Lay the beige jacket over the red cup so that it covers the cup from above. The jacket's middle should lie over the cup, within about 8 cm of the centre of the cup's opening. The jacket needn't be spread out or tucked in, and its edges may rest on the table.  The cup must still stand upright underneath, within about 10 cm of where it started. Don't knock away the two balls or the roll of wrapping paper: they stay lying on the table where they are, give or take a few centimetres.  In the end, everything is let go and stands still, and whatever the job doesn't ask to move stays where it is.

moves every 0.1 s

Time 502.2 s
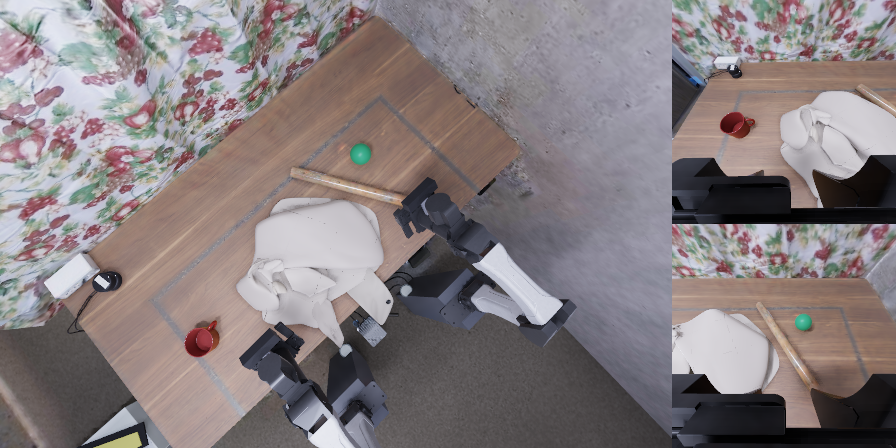C580 R551754307449568553573500569074 L460752221448567553572500570073

R495503491499500499500 L501502499502499498500
R490505481 L502504498504499495500
R485509469497500498500 L504506496507499492500
R484513462496501497500 L506509495509498489500
R488518462495503496500 L509513496509498487500
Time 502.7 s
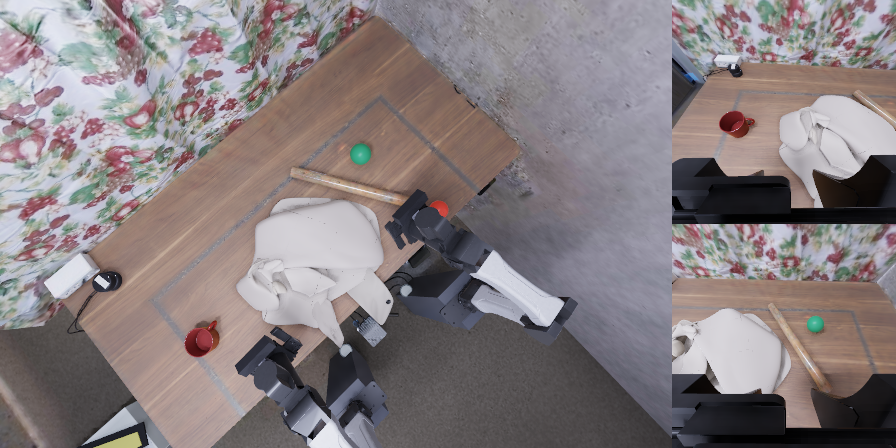C580 R543753298446567551569501573074 L459751219449565556570493571073

R491523462493504494500 L511516497510499485500
R494527461493505492500 L512518498510499484500
R494528460493505491500 L512518497510499484500
R499527471494505491500 L512514499508499487500
R499529473494506490500 L512513499509499487500
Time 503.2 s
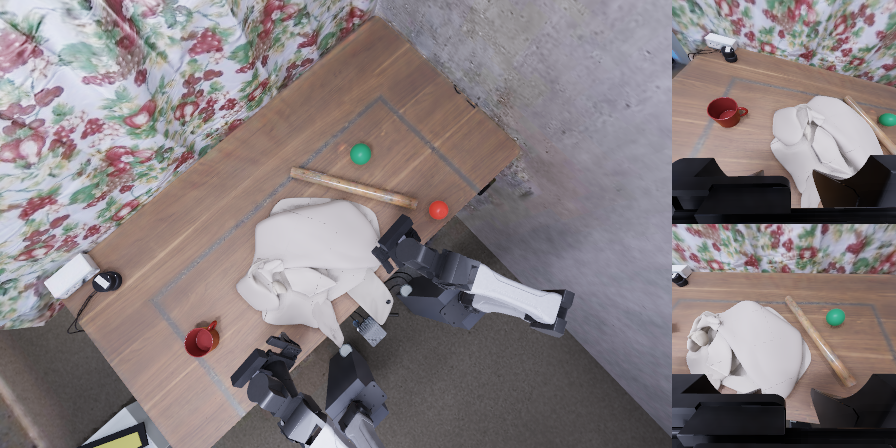C580 R536755282446569547568503574074 L461754217457566562565476572073

R497530471494506490500 L511513499510499487500
R492530463494505490500 L511515497511499485500
R495525471495504491500 L510513498508499487500
R495522473496505492500 L511513500508500487500
R493518473496505493500 L512512500509500487500
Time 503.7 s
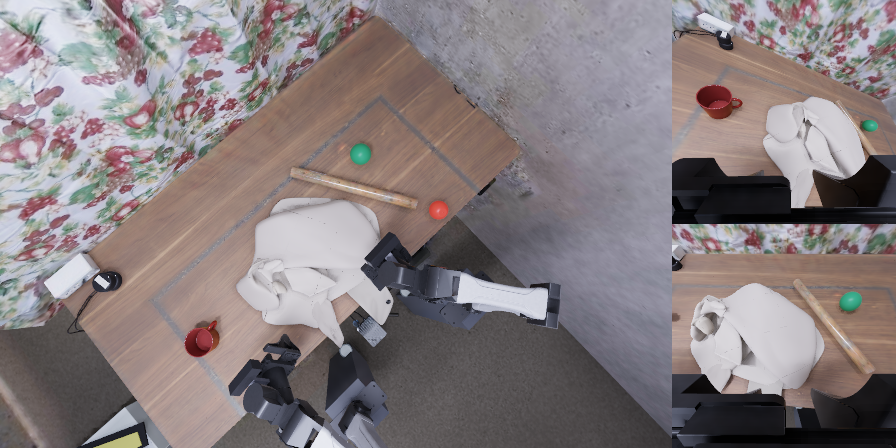C580 R531762270451575544569502573074 L463756216463563568560461570073

R488517466496504493500 L512515497510499485500
R491516473497503494500 L511513497508499487500
R493517474497504494500 L511512498509499487495
R493517472497505493500 L511511499510499487495
R488518465497504493500 L512513497511499485500
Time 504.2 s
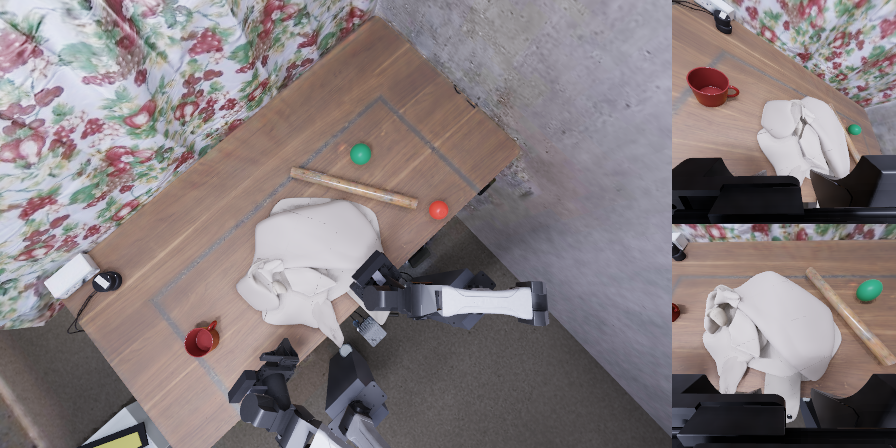C580 R524765257453578540568504573074 L464759214468560573552446567066

R491516472498503494500 L511511499509499487500
R494518474498504493500 L511510499509500487500
R493517473498504493500 L512510499510500487500
R488518467498503493500 L511512497511499485500
R492517472498502493500 L511512498509499487500
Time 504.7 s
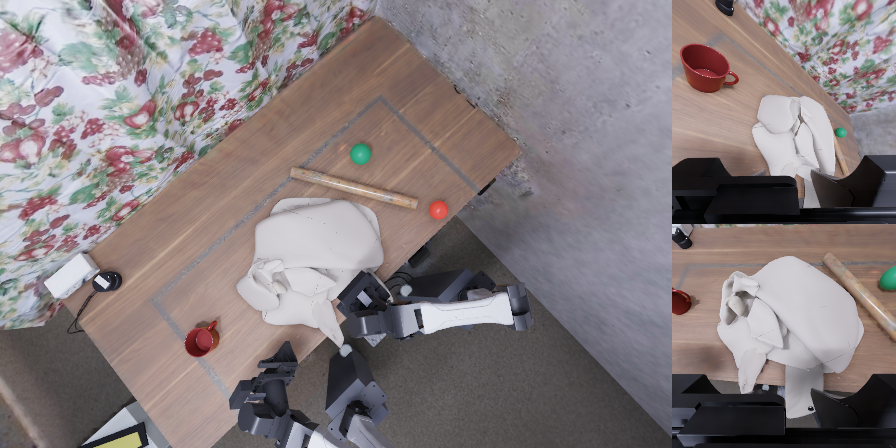C580 R517769244455581537568505573074 L466762213473556578542434562068

R494519473498503493500 L511510499509499487500
R493519473498503493500 L511509499510499487500
R489520466498503493500 L511511497511499485500
R493519472499502493500 L511510498509499487500
R494523475499502493500 L511509498510500487500
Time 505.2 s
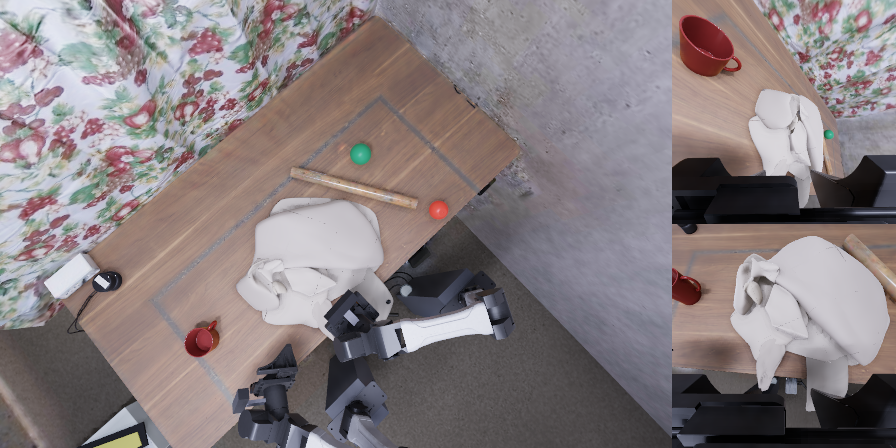C580 R511772231457584534568506573074 L467764211477551583532423555068

R495527476499502493500 L511509498511500486500
R491531471499502493500 L511511497512499485500
R494528475500501493500 L510511498509499487500
R495532477500502494500 L511511499509500486500
R495535480500502495500 L510511498510499485500
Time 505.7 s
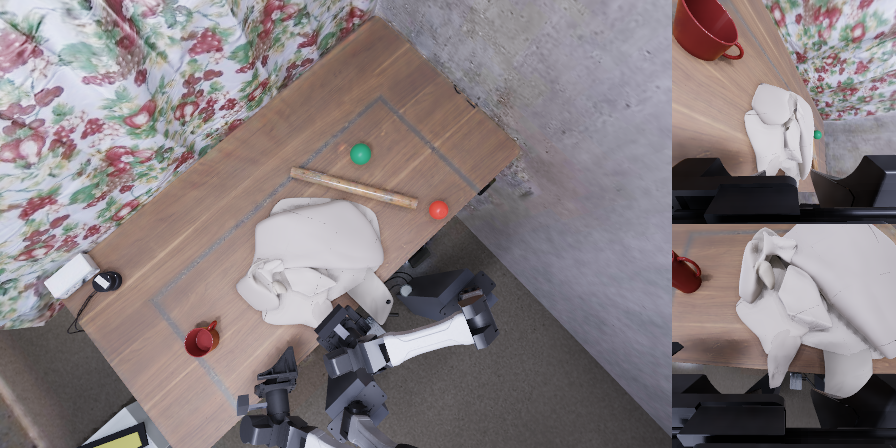C580 R507779222460586532568505573074 L469766210480544588524416548068

R492541477500502495500 L510513496512499483500
R489544477500501496500 L513520495514500480495
R488544478 L515524495516501479495
R492531486 L517529496516504481500
R495519492 L517528497514506485500
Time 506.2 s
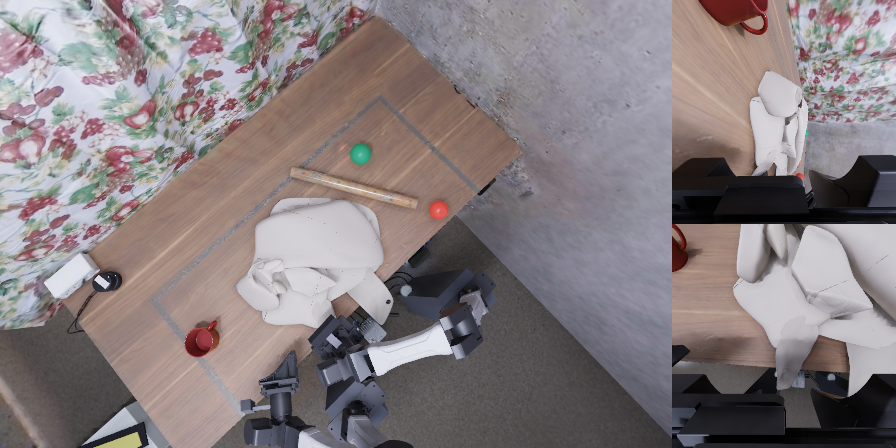C580 R503792215463587532569502572074 L472775208488534593502406534062

R498511496 L514523499512507491500
R500509498 L512519499511507495500
R502509499 L510512499508506498500
R503508499 L510512499506505499500
R502506500 L510511499505505500500
